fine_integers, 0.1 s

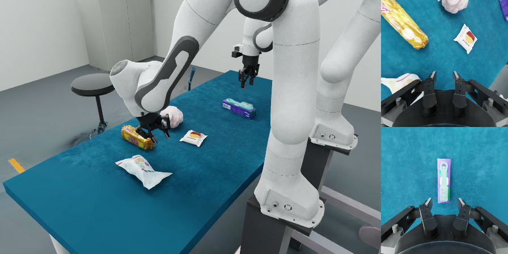R 374 -221 166, 1 -1 -100, -13 -99 1, 60. L 444 336 118, -11 -37 -92, -66 -67 35, 39. Camera -198 980 712, 52 -68 -52, -79 -61 0
37366,-22104,16598,31236,-2062,175,5991,44402,33627,11819,25531,-9979,484,3947

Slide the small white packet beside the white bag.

37663,-21880,16627,31337,-2070,91,6007,43579,29584,12272,25561,-12258,460,4001
